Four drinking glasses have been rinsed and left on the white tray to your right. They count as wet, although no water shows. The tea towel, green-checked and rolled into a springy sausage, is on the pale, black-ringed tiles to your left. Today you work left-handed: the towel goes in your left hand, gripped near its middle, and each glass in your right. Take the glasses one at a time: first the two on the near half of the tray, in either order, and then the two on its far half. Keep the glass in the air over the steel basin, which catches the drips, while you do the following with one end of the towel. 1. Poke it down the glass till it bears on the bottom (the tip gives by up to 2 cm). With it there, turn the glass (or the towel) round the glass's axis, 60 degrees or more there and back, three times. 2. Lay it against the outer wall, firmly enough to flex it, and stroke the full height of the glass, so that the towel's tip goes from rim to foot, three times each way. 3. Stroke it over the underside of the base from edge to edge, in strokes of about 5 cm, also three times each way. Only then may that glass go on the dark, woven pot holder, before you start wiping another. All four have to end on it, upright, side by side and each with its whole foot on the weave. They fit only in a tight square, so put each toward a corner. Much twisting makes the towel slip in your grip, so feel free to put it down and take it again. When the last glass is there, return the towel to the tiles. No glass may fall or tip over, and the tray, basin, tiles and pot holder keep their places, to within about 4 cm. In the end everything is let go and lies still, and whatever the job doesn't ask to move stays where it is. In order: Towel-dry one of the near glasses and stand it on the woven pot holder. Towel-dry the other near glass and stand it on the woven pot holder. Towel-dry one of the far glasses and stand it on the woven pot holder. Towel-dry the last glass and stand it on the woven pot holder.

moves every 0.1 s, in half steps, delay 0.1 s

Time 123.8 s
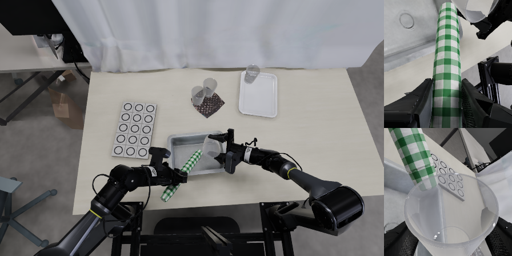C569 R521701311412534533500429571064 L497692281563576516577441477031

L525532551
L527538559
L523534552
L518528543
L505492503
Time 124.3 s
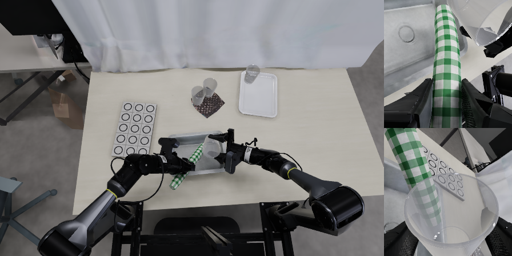C569 R521701311412534534500429571064 L502700291562577515578441477031

L495462468
L491448453
L489440439
L488434435
L485430433
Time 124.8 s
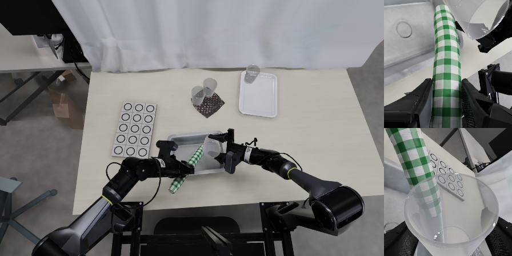C569 R521701311412534533500429571064 L501694286563576516577441478031

L489450453
L493468475
L501502512
L508524537
L511534547
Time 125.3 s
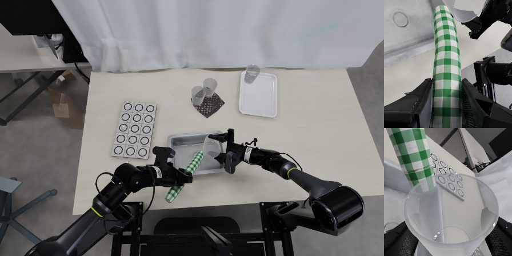C569 R521701311412534533500429571064 L499689280563576515577441477031

L516544556
L517548562
L518548563
L514530544
L508514523
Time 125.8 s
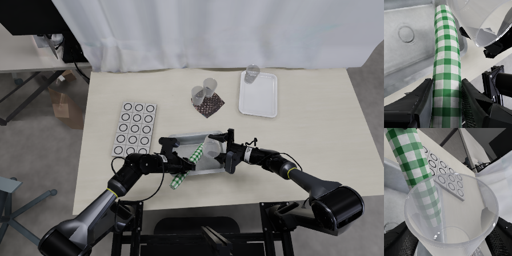C569 R521701311412534533500429571064 L502700292562577515578441477031

L500480485
L492456459
L489446447
L486440437
L486434435
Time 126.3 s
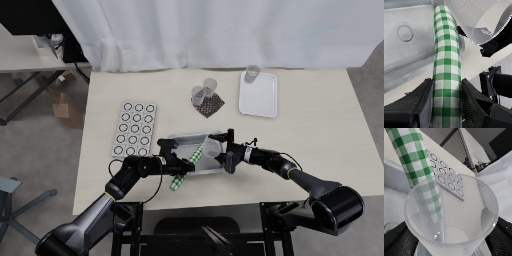C569 R521701311412534533500429571064 L501696288563576516577441478031

L485430433
L489450453
L492468473
L501502512
L508524537
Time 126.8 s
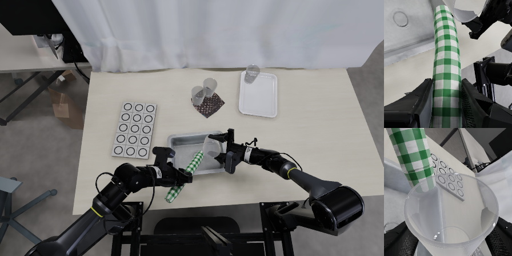C569 R521701311412534533500429571064 L499688279563577515578441478031

L512534549
L516544558
L517548562
L517548562
L514530542
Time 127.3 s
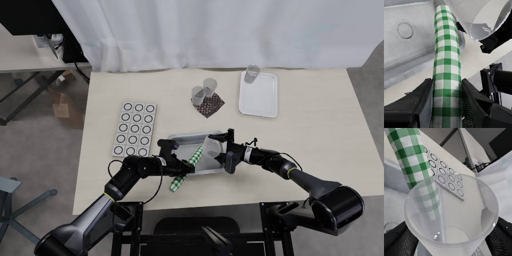C569 R521701311412534533500429571064 L501698289562577515578442477031

L508512523
L500480485
L492456459
L489446447
L486440437
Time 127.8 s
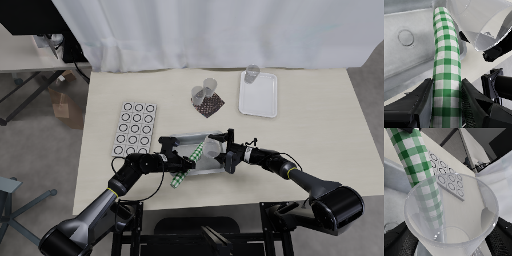C569 R521701311412534533500429571064 L502698291563576516577441478031

L486436435
L485430433
L489450453
L493468475
L501502512
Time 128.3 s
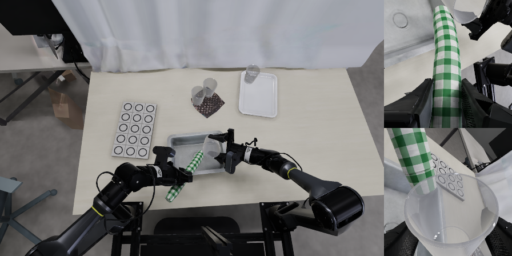C569 R521701311412534533500429571064 L499688280563576515578441478031

L508526537
L514534548
L516544558
L517548562
L517548562
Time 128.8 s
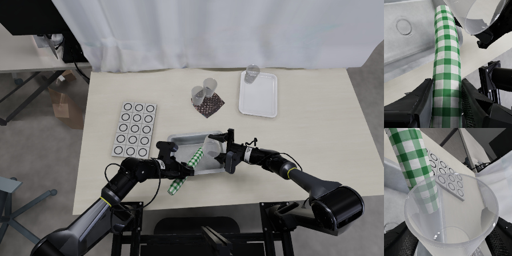C569 R521701311412534533500429571064 L501695287562577515578442477031

L514530542
L508512523
R494484514500500508490 L479514506
R489468528502500516490 L450526500
R488458532504500520490 L443530495
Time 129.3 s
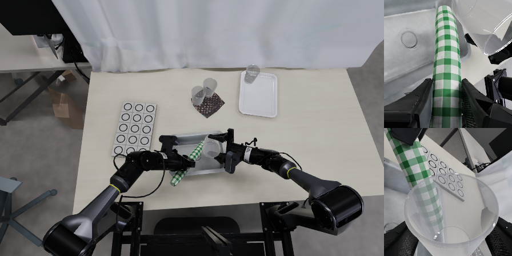C569 R521701312412533533500429571064 L500703294562577516578441477031

R493466525461514532490 L454518490515510494490
R498478515418524540490 L466506491530516489490
R501488510385532547490 L469498492540520489490
R500490508373534551490 L472496496547522489490
R500492506371534551490 L470496496547522491490
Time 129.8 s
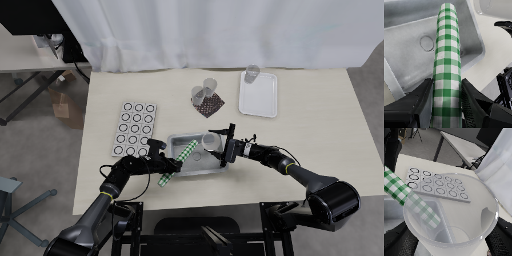C569 R519697315409527533524467591064 L490707294566571524574443464031

R502492506371534551490 L472498496549520490490
R502492506371534551490 L474496495549520490490
R502492506371534551490 L476496494550520492490
R500492506371534551490 L477492494552518492490
R499492504371534551490 L477492494552516492490
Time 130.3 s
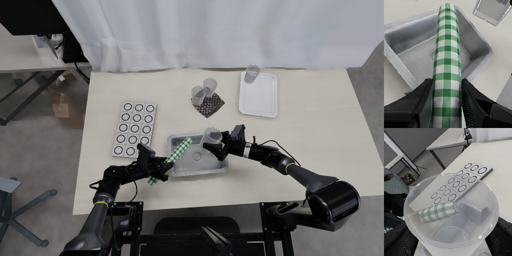C569 R519698315409526533542559569064 L482709296571559538568456441031

R497484511413522539490 L490490493537514492490
R496476516456512527490 L502486493521510494490
R495472520488504518490 L510486493507506494490
R496472522498502515490 L510490493500504494490
R497474519501502512490 L510490493500504494490
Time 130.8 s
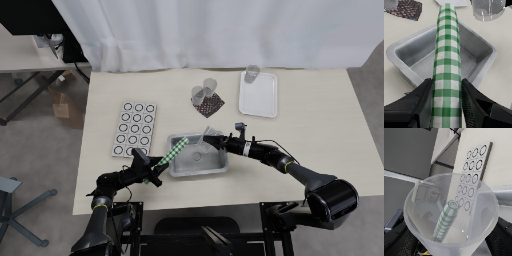C569 R518696316408523533533590528064 L478709296574550546564470430031

R497476519501502510490 L510490493500504494490
R497476519501502510490 L509490495500504494490
R499476517501502510490 L507494496
R500482515502502508490 L503496497
R501486510502502506490
